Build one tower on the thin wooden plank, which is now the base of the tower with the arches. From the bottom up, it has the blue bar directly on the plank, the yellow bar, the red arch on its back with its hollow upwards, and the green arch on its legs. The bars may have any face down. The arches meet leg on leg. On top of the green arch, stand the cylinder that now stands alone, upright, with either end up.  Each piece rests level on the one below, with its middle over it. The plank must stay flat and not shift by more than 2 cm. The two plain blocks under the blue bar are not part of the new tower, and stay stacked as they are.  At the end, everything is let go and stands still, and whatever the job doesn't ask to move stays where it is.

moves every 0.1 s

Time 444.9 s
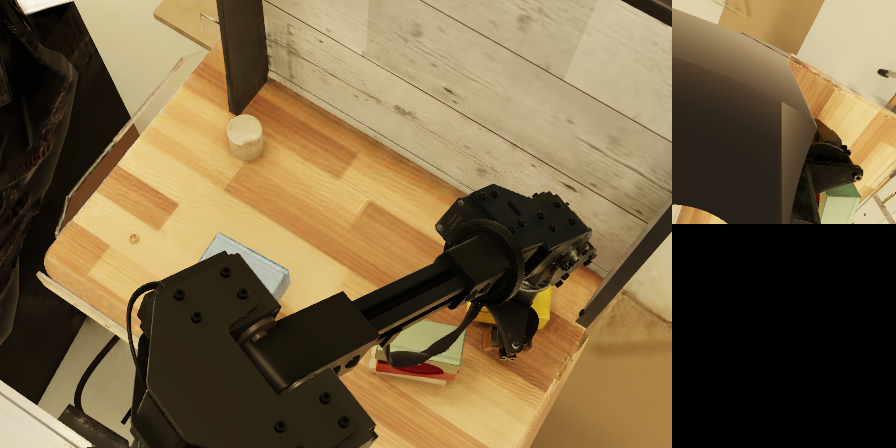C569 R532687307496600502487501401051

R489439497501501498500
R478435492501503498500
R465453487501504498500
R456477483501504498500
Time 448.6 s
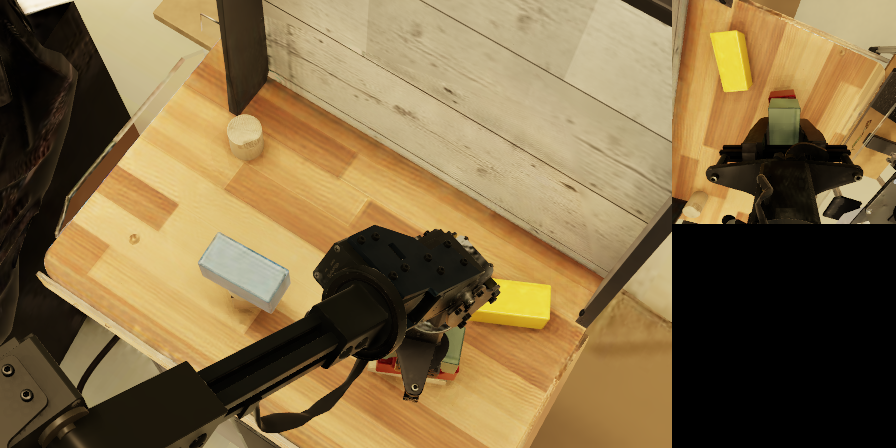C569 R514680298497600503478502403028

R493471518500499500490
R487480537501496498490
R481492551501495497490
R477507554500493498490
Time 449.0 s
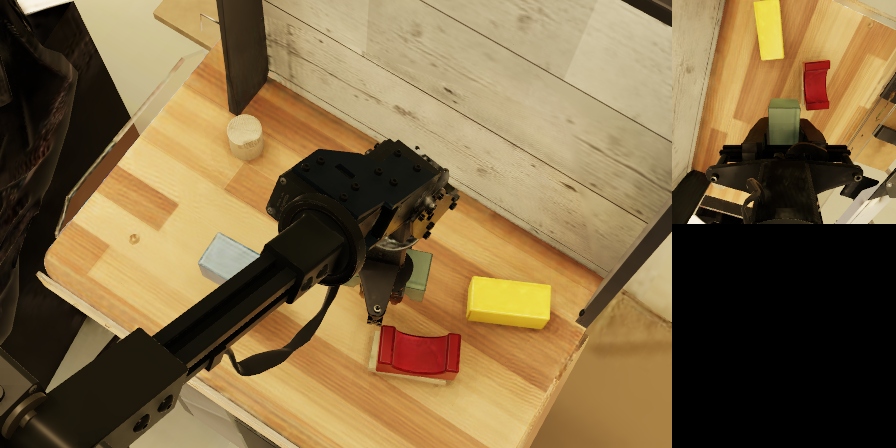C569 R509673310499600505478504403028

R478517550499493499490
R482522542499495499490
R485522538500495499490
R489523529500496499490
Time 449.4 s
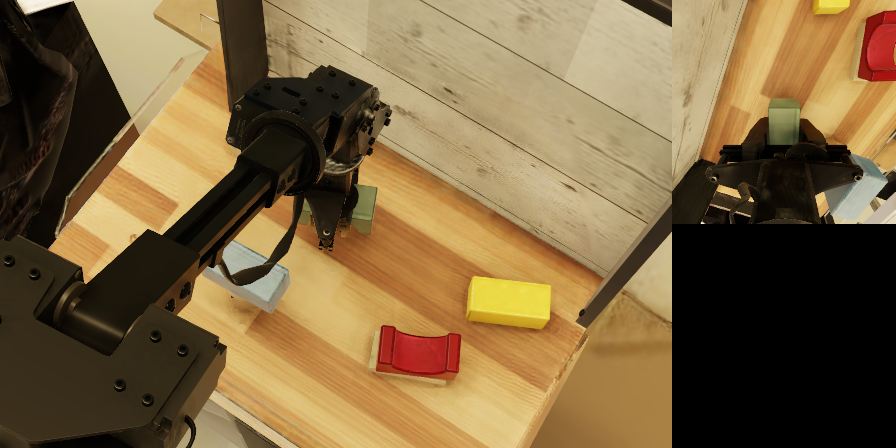C569 R500683327498600502485502401028

R492523522
R497520512
R500517506
R502511504
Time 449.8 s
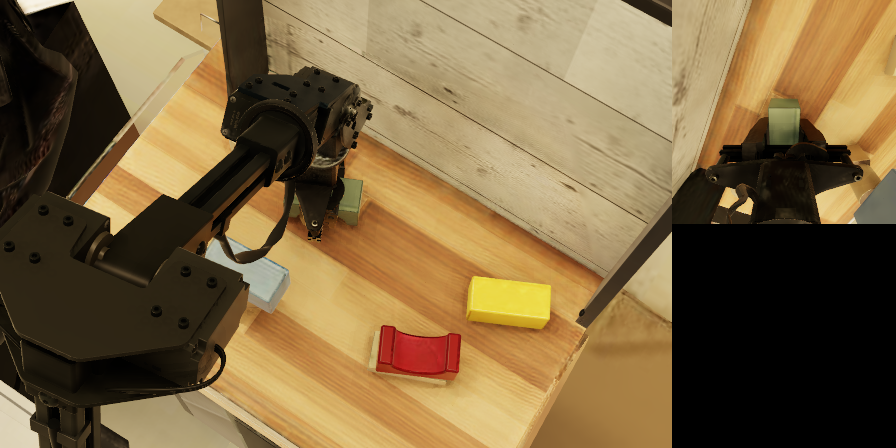C569 R498691331498600502486502401028

R501507502
R501502502
R501502502
R501501502
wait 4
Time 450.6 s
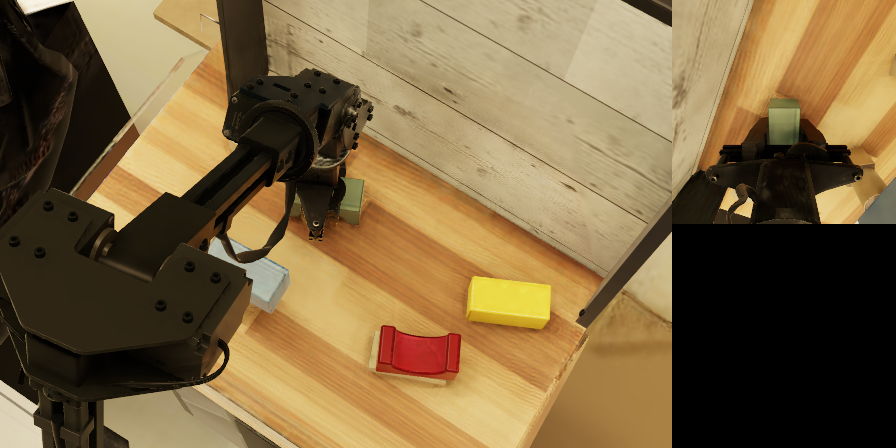C569 R498691332499600503486503401028

hold
hold
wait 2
R500500500500500500524
R500500500500500500524
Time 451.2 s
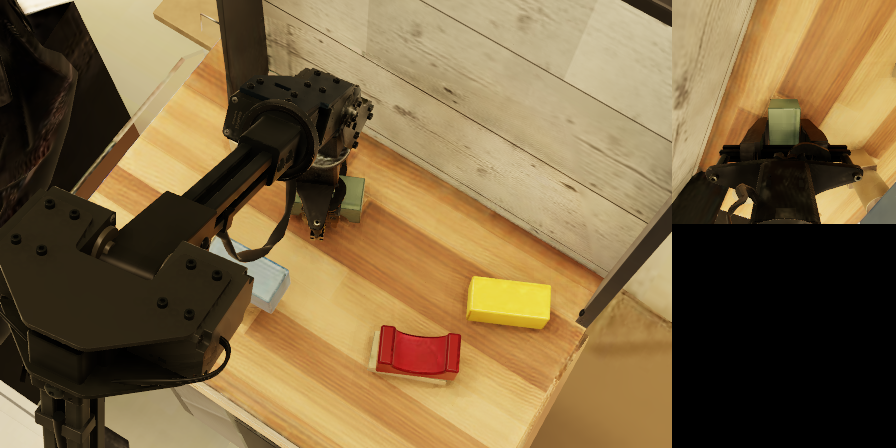C569 R498692332499600503486502401040

R499492499500500500520
R500480500
R504464492
R508448483
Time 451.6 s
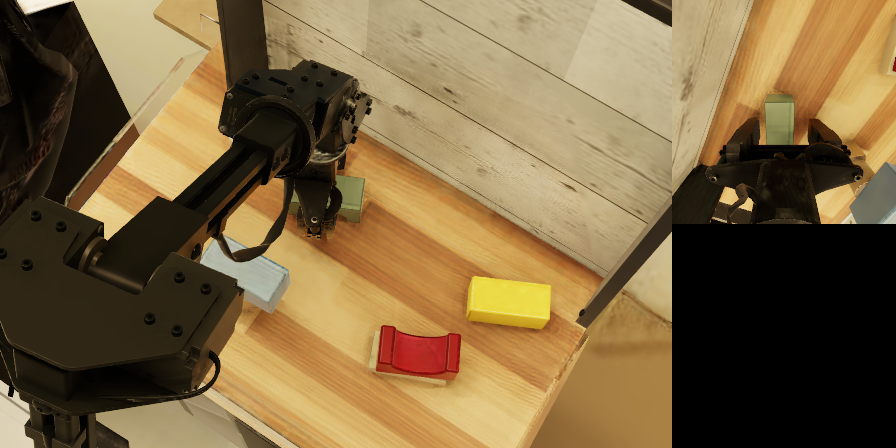C569 R498686331498600502487502401051

R518453462502500500500
R528466442
R529485435501504502500
R527496439501504502500
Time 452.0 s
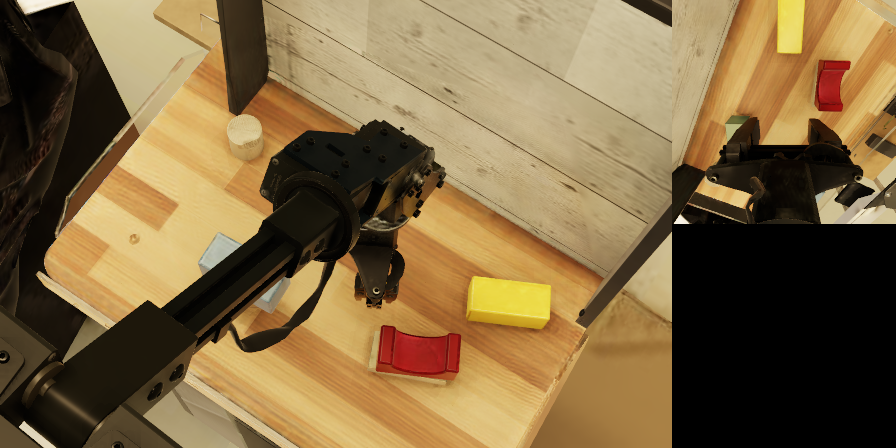C569 R509676311498600502489502401051

R520505452501503501500
R515508464502503500500
R508509480
R504508490501503500500
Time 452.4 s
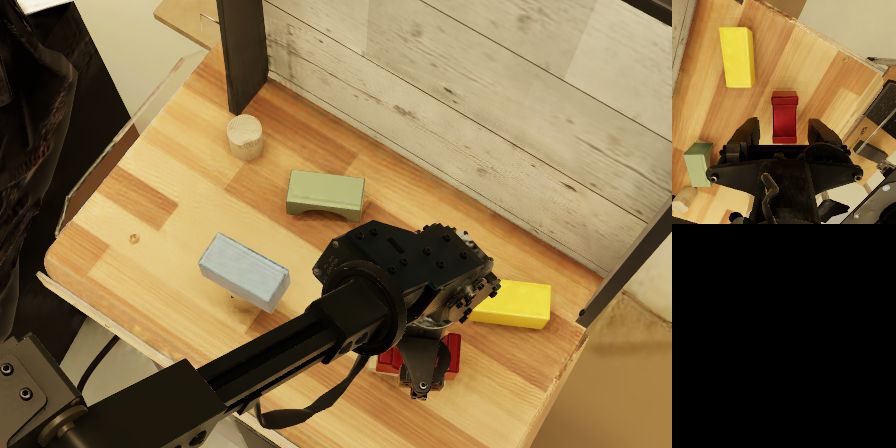C569 R515680299499600502488502401051

R501503498
hold
R499499499
R499499499
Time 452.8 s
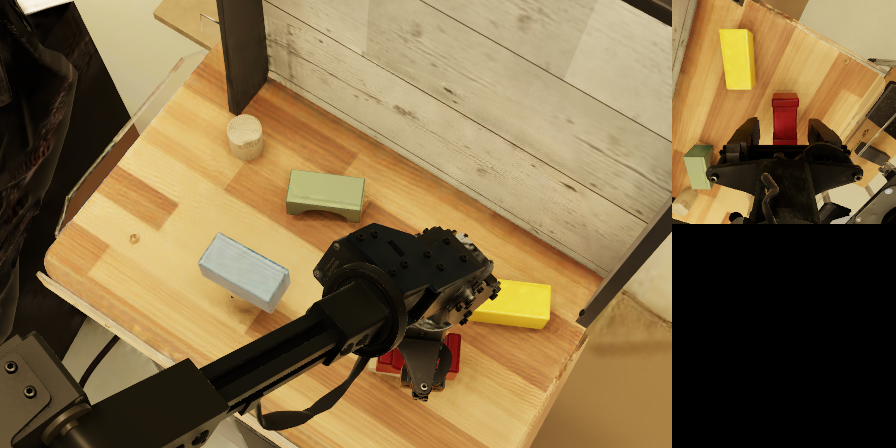C569 R515680299499600502487502401051

R499499499
R499498499
hold
hold
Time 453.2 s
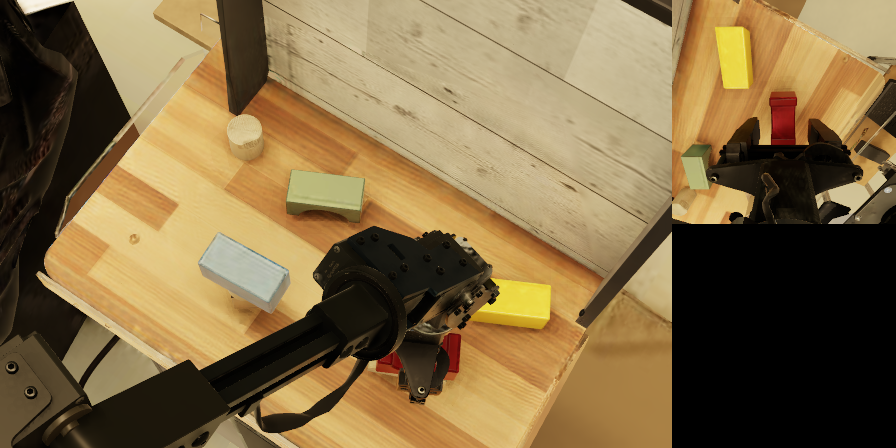C569 R515681298498600502487502401051

hold
hold
R500506501
R499514501
R498519501
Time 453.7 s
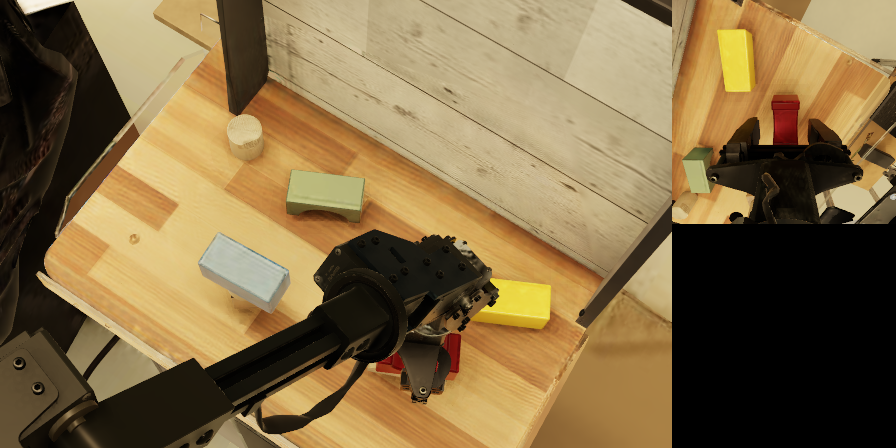C569 R516683299500600504487504401051

R497522500
R498517500
R498512500
R498507501
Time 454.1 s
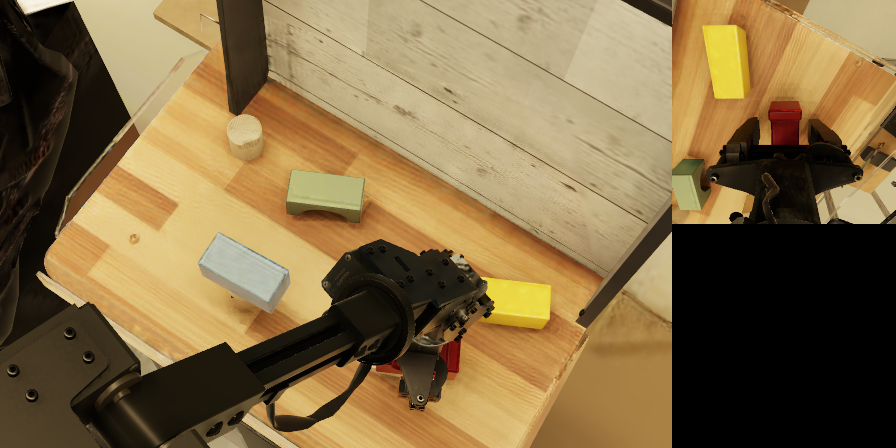C569 R516689299499600504486504401051

R498504500
R498502500
hold
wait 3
R500500500500500501460
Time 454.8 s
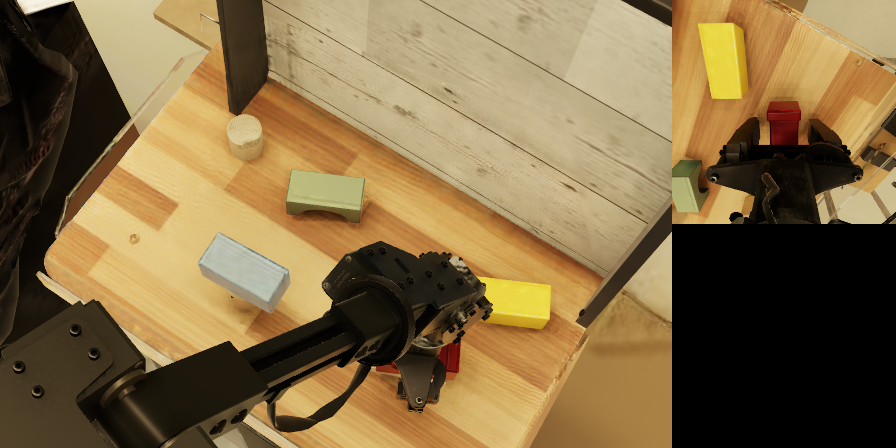C569 R515689299499600504486503401044

R500500500500500501460
R500500500500500501463
R500500500500499500472
R500500500500499500472
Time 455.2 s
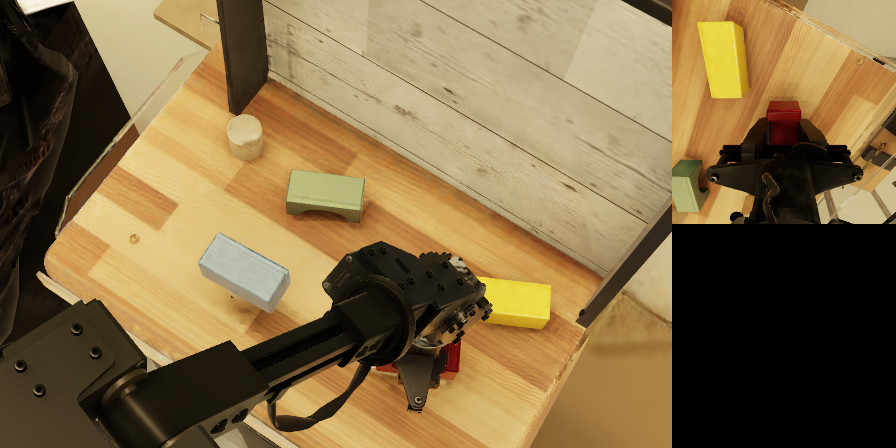C569 R515689299499600504486503401029

R500500500500500501472
R500492500
R500486500
R501480510
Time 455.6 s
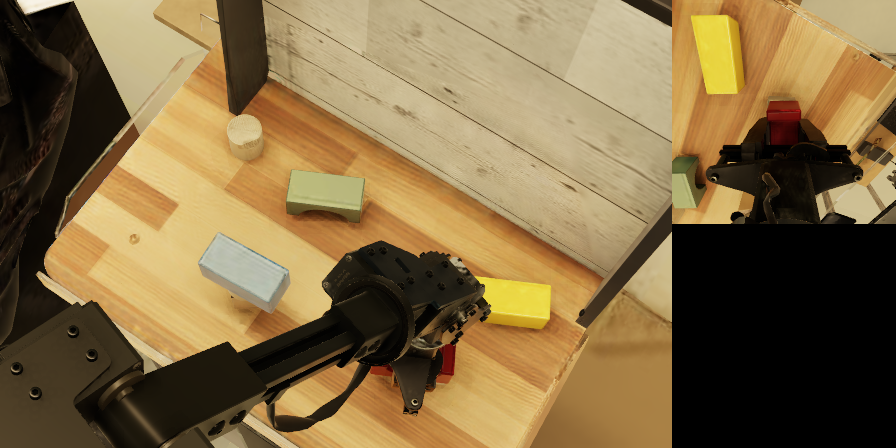C569 R514688298495600502486501401029

R502477521501500498490
R505486538501499496490
R505497549501498497490
R503509547
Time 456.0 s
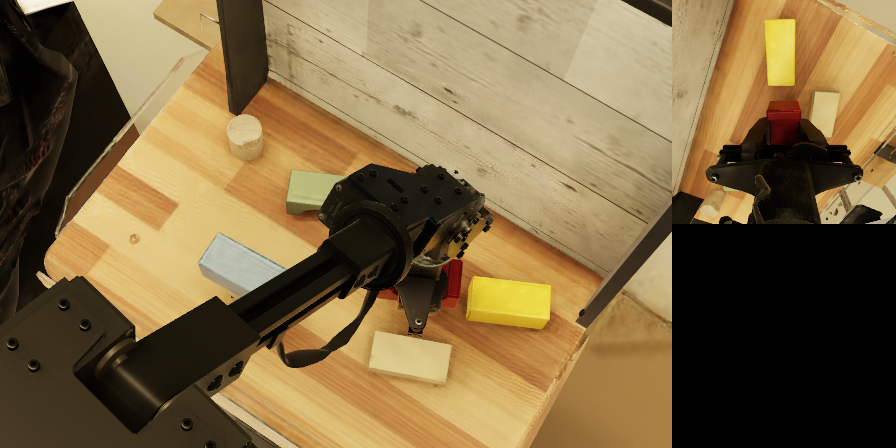C569 R515683311499600505485505401029

R501518537499498499490
R501520522
R501521512
R502515505
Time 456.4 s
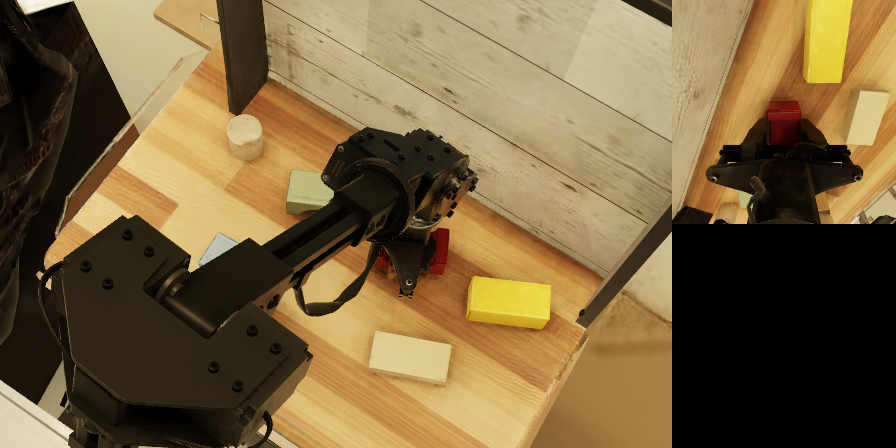C569 R514692320497600503487503401029

R502508503
R502502503
R502501502
R502501502
R502500501
R502500501
R502500502
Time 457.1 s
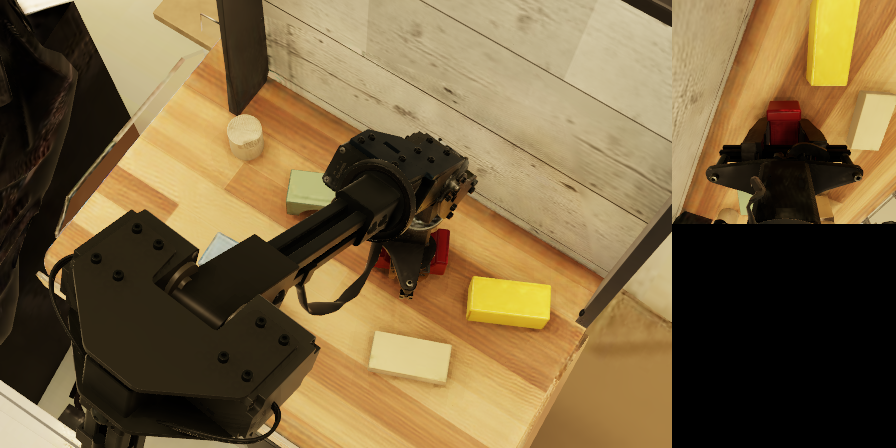C569 R515693321498600504487503401029

R502500501
hold
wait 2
R500500500500501500523
R500499500500501500523
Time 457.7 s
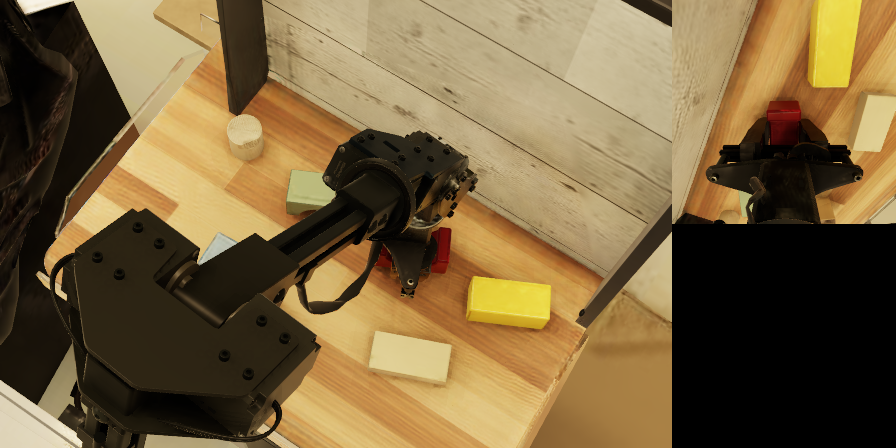C569 R515693321499600504486503401040

R500494500500500500520
R500487500
R498471500
R496457500500501500500
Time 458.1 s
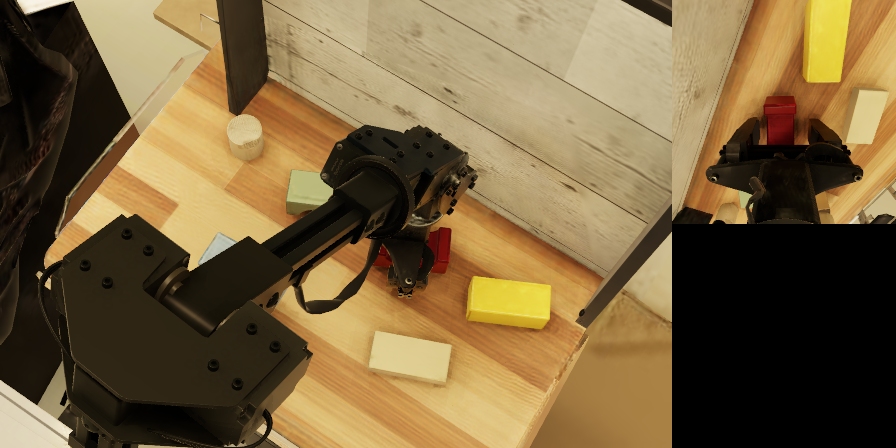C569 R514688320497600502486502401051

R485445498501506499500
R472442494501510499500
R457450490501514499500
R447462485500517500500
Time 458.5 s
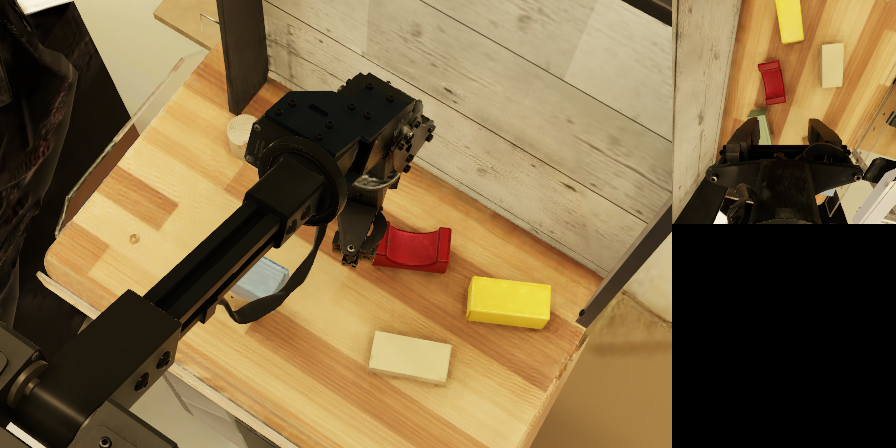C569 R503669318499600505467505406051

R447478484500515500500
R450487486501513500500
R462500488500509500500
R471507491500507500500
